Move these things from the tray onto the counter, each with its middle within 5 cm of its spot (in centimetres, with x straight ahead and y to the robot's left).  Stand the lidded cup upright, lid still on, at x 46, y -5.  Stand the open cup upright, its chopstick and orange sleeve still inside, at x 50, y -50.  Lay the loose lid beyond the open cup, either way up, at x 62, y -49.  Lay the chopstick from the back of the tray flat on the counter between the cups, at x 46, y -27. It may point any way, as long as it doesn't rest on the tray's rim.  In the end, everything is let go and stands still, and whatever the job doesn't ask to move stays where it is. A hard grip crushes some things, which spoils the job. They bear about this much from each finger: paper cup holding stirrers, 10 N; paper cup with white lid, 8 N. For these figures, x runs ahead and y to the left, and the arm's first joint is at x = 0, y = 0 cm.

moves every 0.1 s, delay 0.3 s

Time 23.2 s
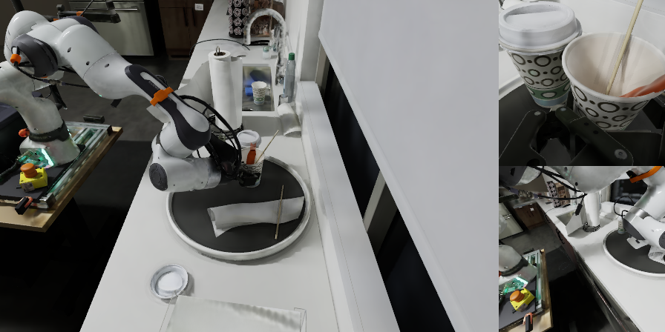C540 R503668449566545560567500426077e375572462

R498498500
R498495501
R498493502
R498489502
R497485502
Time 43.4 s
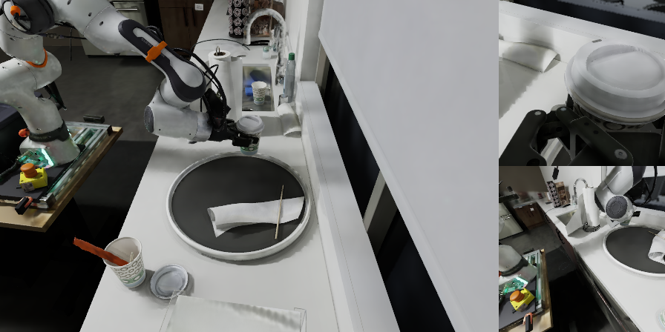C540 R504650472581542540545498411077e366551481

R498498501
hold
R501502499
R501502499
R502502499
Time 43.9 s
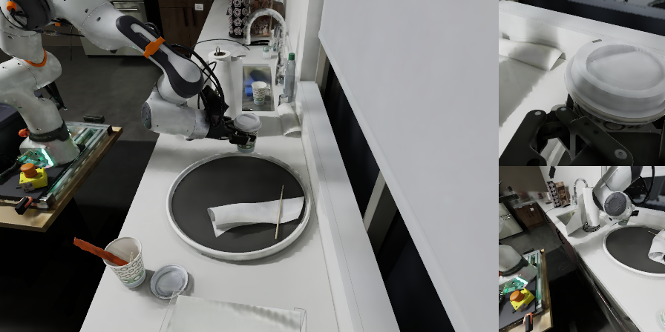C540 R501648473580544541545500411077e365549481

R502501499
R502501499
R502501499
R502501499
R502501500
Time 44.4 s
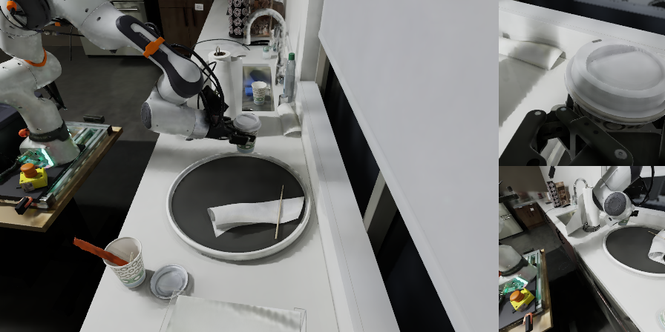C540 R501648473580544541545500411077e364549482

R502501500
R487500500500498500500
R472498500
R458496501500496499500
R462493503500496499500
R456490503500494498500
R452489505500493498500
R445490505500492497500
R456490504499493497500
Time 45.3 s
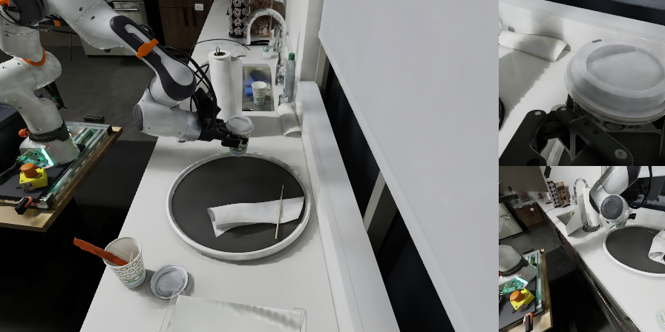C540 R494650472579545542546501411077e361546482

R454491504499493497500
R452492506499492497500
R446493506499490497500
R458493505499492497500
R457495504500493497500
